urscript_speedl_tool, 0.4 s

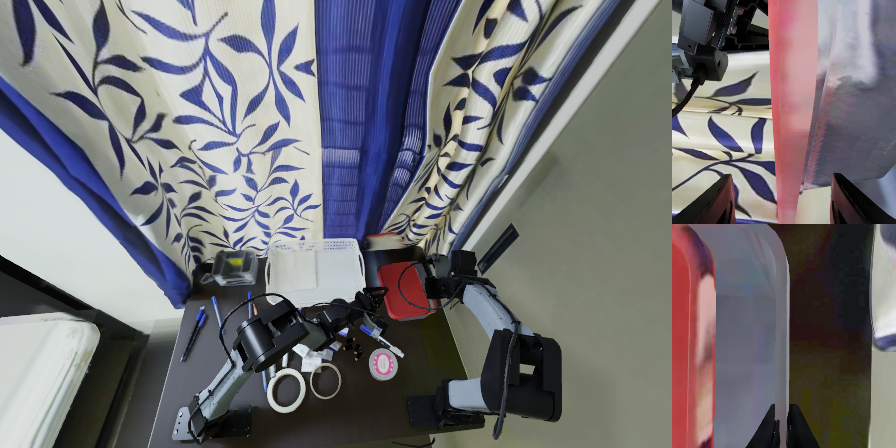R 310 819 395, -17 88 45, 98 12 14, 5. L 150 805 360, 86 2 51, -2 100 -1, 49. Camera 901, 0 78 63, 100 0 0

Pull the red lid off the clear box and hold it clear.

speedl(in_tool([0.002, 0.000, -0.001, 0.00, 0.00, 0.00]), a=5) # right
rq_move(255) # right
speedl(in_tool([-0.004, 0.001, -0.001, 0.00, 0.00, 0.00]), a=5) # left
rq_move(124) # left
